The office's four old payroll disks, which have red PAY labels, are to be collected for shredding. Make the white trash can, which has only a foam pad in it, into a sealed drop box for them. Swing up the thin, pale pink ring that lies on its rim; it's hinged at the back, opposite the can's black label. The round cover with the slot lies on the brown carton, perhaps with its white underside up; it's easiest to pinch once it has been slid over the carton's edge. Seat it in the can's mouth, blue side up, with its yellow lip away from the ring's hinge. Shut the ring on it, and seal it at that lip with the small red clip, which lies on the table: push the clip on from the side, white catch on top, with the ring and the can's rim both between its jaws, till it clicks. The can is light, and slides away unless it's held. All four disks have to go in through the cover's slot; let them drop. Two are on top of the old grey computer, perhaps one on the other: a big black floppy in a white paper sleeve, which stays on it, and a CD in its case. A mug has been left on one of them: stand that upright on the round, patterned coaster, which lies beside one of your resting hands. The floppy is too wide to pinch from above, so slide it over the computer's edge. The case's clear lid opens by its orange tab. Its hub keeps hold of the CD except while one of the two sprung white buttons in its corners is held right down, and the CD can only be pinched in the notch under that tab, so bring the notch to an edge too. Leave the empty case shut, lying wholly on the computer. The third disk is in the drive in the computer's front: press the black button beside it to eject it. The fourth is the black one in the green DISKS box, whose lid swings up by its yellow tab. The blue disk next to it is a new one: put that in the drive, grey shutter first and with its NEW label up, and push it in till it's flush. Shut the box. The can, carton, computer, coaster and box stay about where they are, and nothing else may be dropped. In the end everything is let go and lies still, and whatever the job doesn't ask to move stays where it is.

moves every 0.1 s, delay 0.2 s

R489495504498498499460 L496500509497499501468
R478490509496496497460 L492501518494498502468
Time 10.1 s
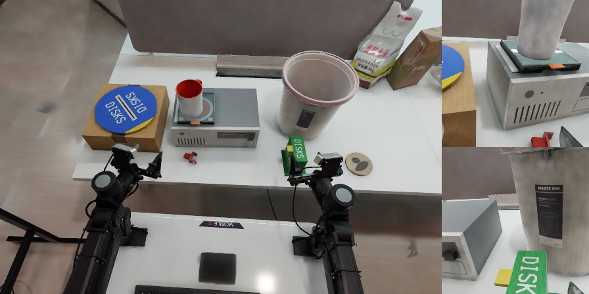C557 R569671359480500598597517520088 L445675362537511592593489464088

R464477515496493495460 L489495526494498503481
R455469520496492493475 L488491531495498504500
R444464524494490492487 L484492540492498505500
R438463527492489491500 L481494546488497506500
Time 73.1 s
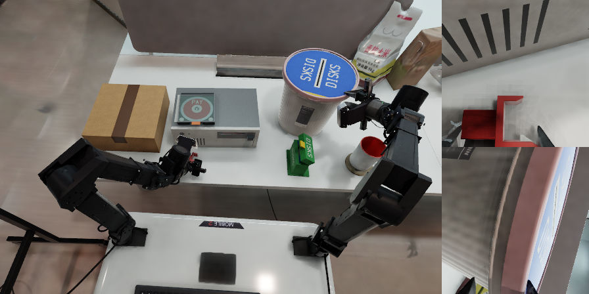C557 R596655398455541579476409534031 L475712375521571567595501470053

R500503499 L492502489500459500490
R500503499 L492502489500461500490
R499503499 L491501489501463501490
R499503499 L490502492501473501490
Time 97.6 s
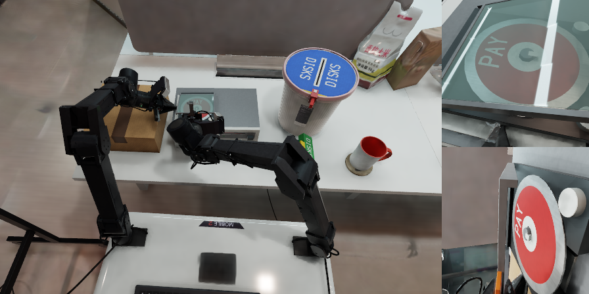C557 R483674398501531595503595469004 L464683411583554517519502402000

R532499504
R533499504
R532499503
R532499501
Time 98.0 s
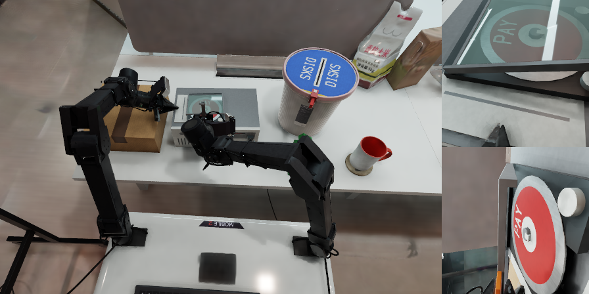C557 R493674397500531595502595469004 L464683411583554517519502402000

R531499499
R530499495500500499497
R529499491
R526500486
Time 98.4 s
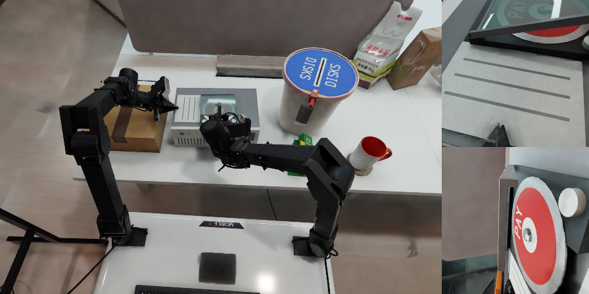C557 R505674396500532595501595468004 L464683411583554517519502402000

R524500484
R520500484500500499497
R517500485
R510499492
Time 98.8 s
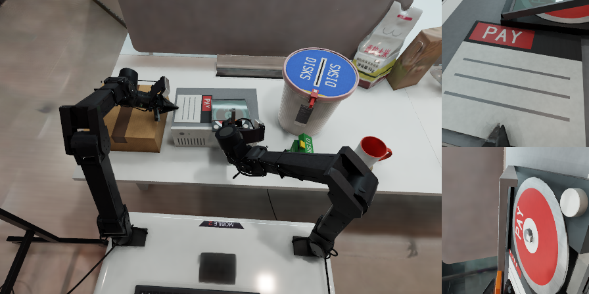C557 R515674390500532595502595468004 L464683411583554517519502402000

R504499498
hold
hold
hold
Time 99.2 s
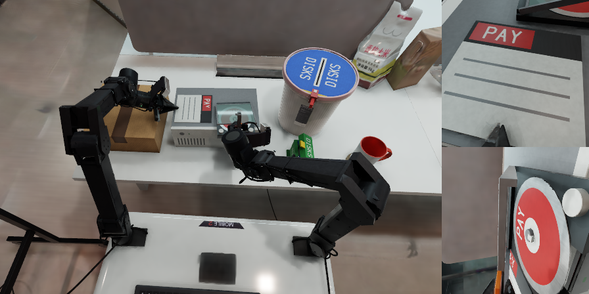C557 R518674387500532595503595468004 L464683411583554517519502402000

hold
R500495504496500500514 L497493498
R500489506493498500511 L493486497499499501500
R498487507491496499507 L488477493497497500500
R498489507489494498500 L484469490498496498500
R497481514487495498506 L495467486492488494500
R496471521486496498506 L508470483486479492500
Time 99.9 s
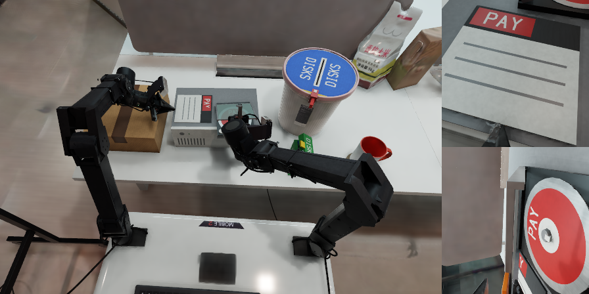C557 R518669389499538592502592462014 L460682409578560517523497403000

R495469532488497498500 L516475482482473490500
R494474538490497497500 L517477483481470489500
R494482545492497497500 L516477484482469488500
R493487548493497497500 L516477483482469487500
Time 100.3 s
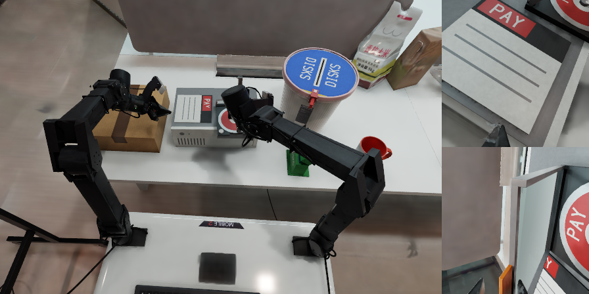C557 R517655400497549587502587451019 L459678402573564525549477416000

R494496539493496498500 L517477483483469485500
R495503527494496498500 L517477482484469484500
R495506512495496498500 L517478482485469483500
R496506503497497498500 L517478482486469482500
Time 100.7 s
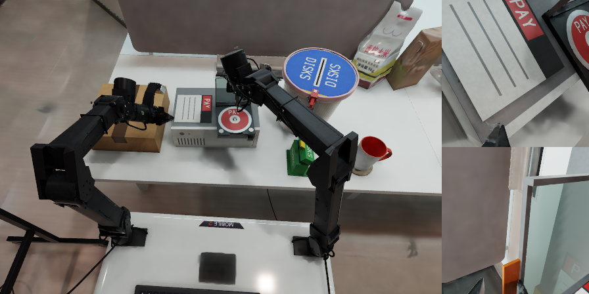C557 R516649418498554584503584446019 L462676394564568537576455453000

R497506499498497499500 L517479481487469481500
R497505499498497499500 L517479481488468480500
R497505499498497499500 L517480481489468479500
R497505499498497499500 L517480481489468478500
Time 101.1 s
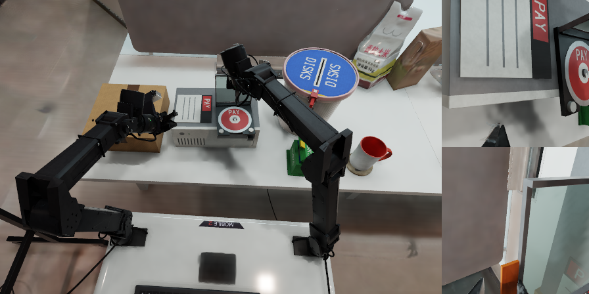C557 R516649420498555583504583445019 L464674385554569549579439499000

R497505499498498500500 L517481480490468477500
R497505499 L516482479490469477500
R498504499 L513485483492474479500
R499504499 L512487487495480482500
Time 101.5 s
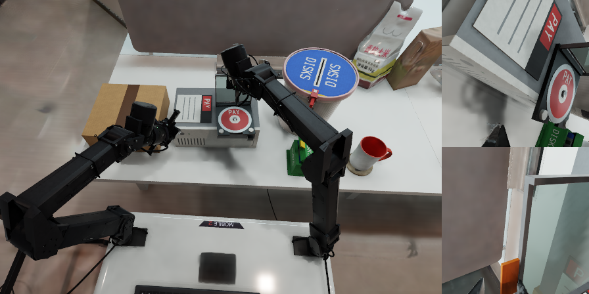C557 R516649420497555583505583445019 L467672376543567560558428539000

R499504499 L510489493498489487500
R500504499 L508490497500497491500
R500503499 L507490499501501494500
R500503500 L508490499501503495500
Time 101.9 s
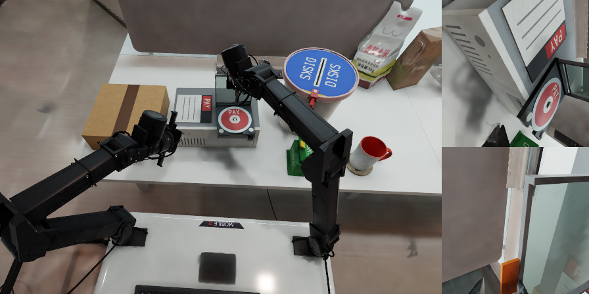C557 R516649420496556583505583445019 L468671371536566566536425556000

R500503500 L509490499501504495500
R500503499 L510489499502504494500
R500503499 L508491499502503495500
R500503499 L505493500501502497500
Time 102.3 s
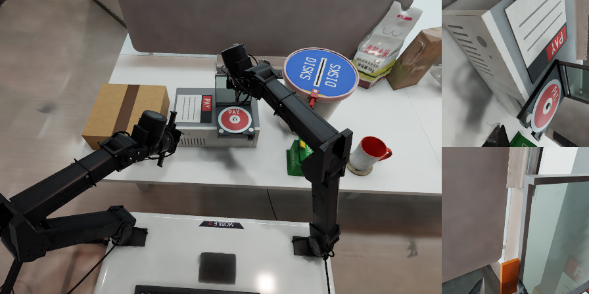C557 R516649420496556583505583444019 L469671371537566565535425556000

R500503499 L503497500
R500502499 L502498500
R500502499
R500502499
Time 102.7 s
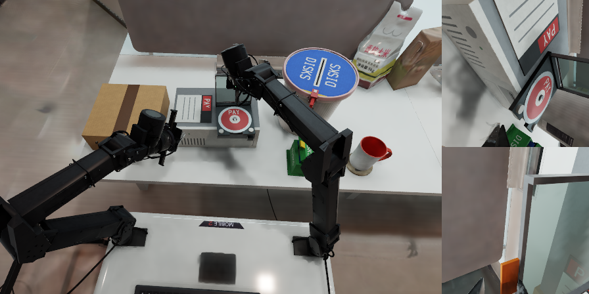C557 R516649420496556583504583445019 L470669371540564565533423555000

R500502499
R501496494
R501491489
R503489476
R505487467503499500500
R507492464509499502500
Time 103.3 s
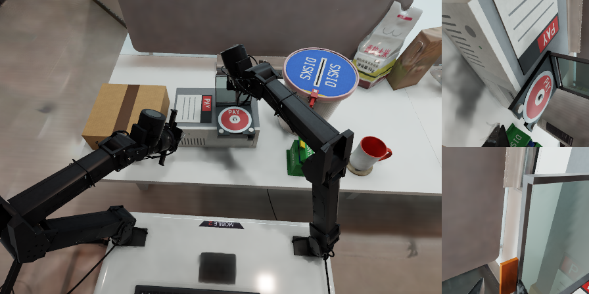C557 R516650417497558581506581442019 L471669371541564565533423555000

R508501467513499504500
R508508469517499505500
R508508470520499506500
R506509472523499508500
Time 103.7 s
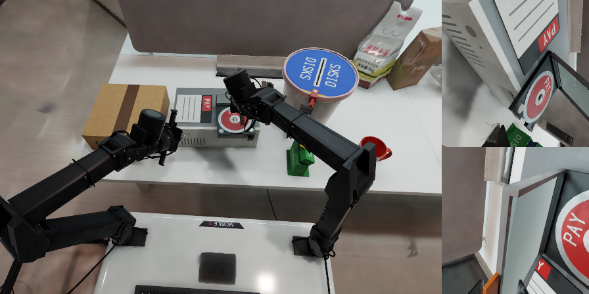C557 R518659400494558581512581443020 L471669371541564565533423555000

R505510474525499509500
R505510476525499509500 L510504503
R505508478524499510500 L521506507499499500500
R504504481523500510500 L539510514498496500500
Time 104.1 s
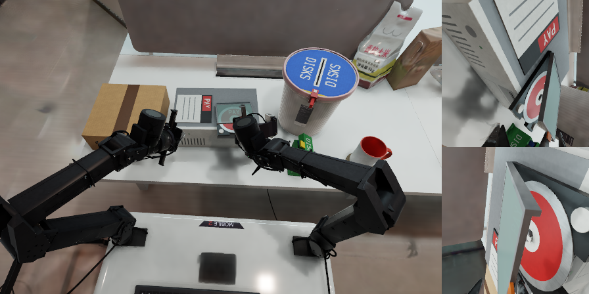C557 R521674386488543589514590458020 L471669371541565565534424555000

R503503481522500510500 L551511519498494500500
R501499489520500510500 L552512519499494500500
R499495497519501511500 L547510518499493500500
R495487508519501512500 L534506515500494500500
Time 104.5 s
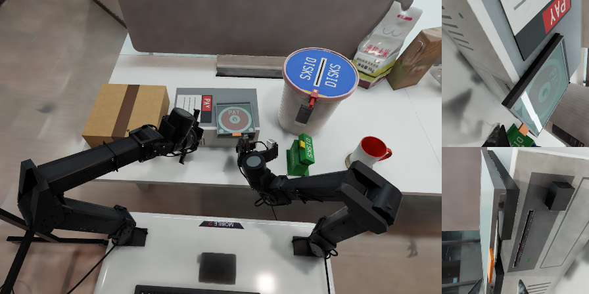C557 R522686376481525595513597477020 L487674375538569562535427559000

R493483514518501512500 L523504511500495500500
R495478511514501510500 L509501507500496499500
R499477506509502508500 L502500503
R501479504506502506500 L498499501
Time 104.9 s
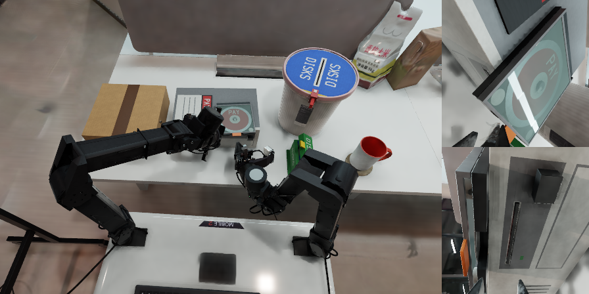C557 R519690378478510597508599492020 L500678379535570563533428561000

R501483504505502505500 L498499501
R501483504505502505500 L499499501
R501483503505502506500 L499499501
R502487502504502504500
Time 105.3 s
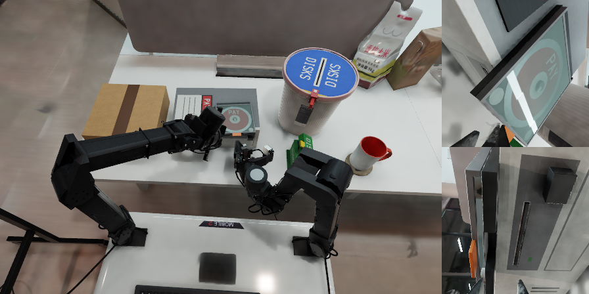C557 R518688378478506597506600495020 L501678379534570563532429562000

R502492501502502503500
R501496501
R500498500
hold
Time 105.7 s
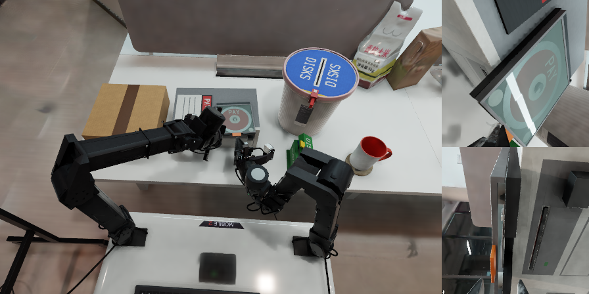C557 R519685379479502598503600498020 L501678379534570563532428562000

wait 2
R499498502495503499500 L488499496
R498496503490506499500 L476497491
R497499503486508497500 L462494486
R498505502483509495500 L455495481
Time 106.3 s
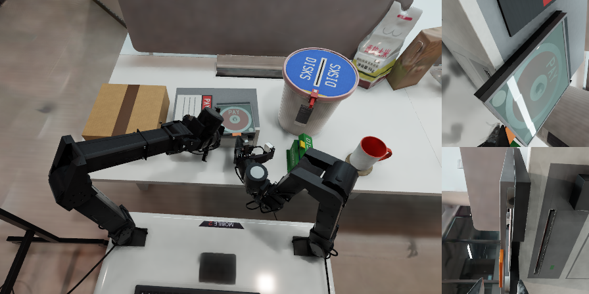C557 R519682380482504598501600496020 L498677378534569564531428562000

R499506505485508495500 L462498483
R500507507487507495500 L472500487499502502500
R500507511492504496500 L487502492499502502500
R501506514496502497500 L496503495499502502500
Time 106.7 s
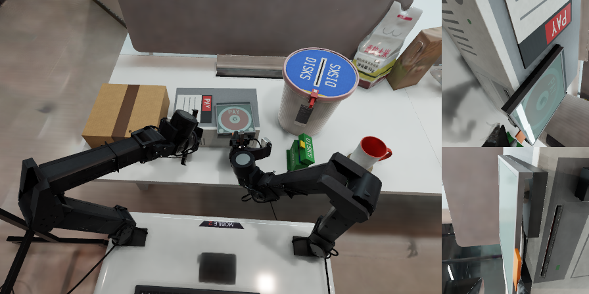C557 R518681381491518598501598482020 L484674374533568565529427561000

R501505511 L500503498
R500504504 L500503498
R499497503499500499494 L500503498
R499490505499500499494 L500503498
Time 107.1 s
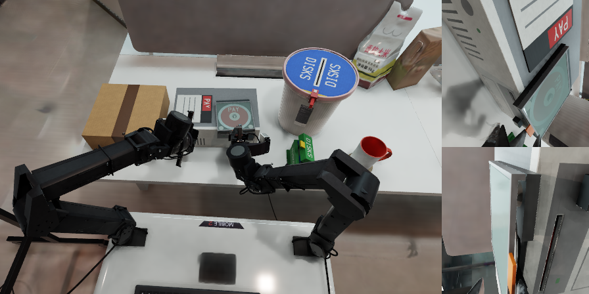C557 R518682385496525597502597475020 L480674373533568565531427561000

R499482507 L500502498
R500476509499500499500
R500477510492499498500
R500480509485499497500
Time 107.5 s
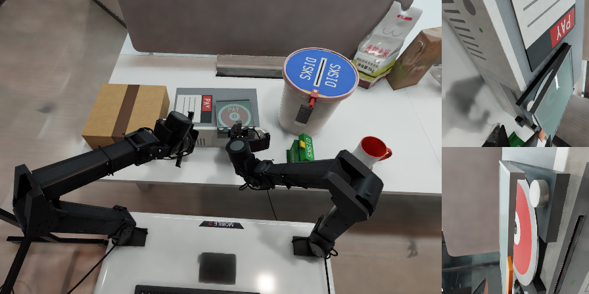C557 R518677387496525597502597475015 L480674372533569564532428561000

R500481511480499497500
R500481512479499496500
R500477519484499496509
R500476524489499496509
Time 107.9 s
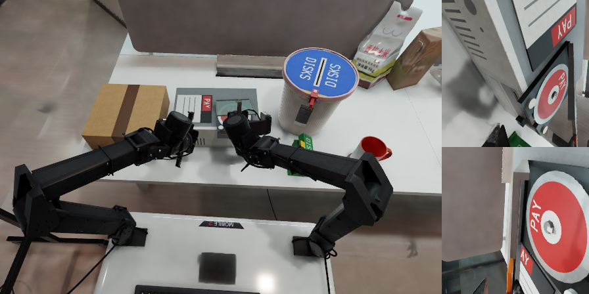C557 R517666392496540591503592460015 L480674372533569564532428561000

R499477531492499497506
R498478536493499497500
R498485540494499497500
R498491541494499497500
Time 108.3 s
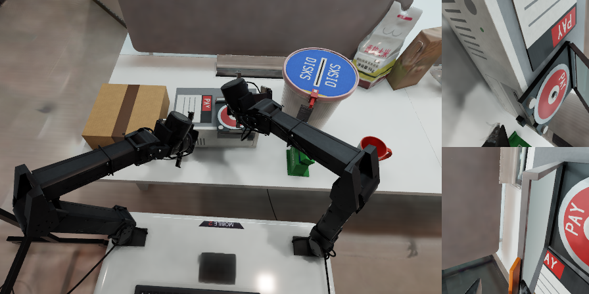C557 R516654403496551586503586449023 L480674372533569564532428561000

R498498534495499497500
R498503526495499497500
R499504512496499497500
R500504503498499498500
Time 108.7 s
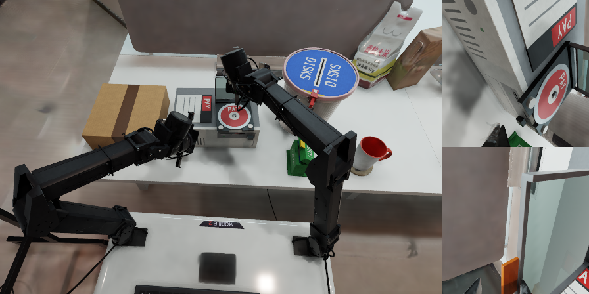C557 R515649419496555584504584446023 L480674372533569564532428561000

R501503499
R500502499
hold
hold
